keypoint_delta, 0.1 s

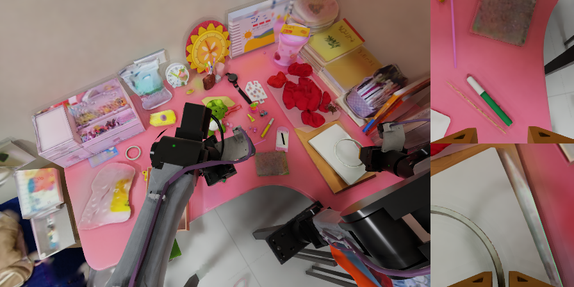R 451 606 243, -5 78 62, 100 1 7, 4. L 35 540 183, 53 83 20, 36 0 -93, 24. Camera 702, 0 92 40, 100 0 0

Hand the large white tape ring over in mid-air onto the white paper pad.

R507507500510505496501505493 L500500500500500500500500500
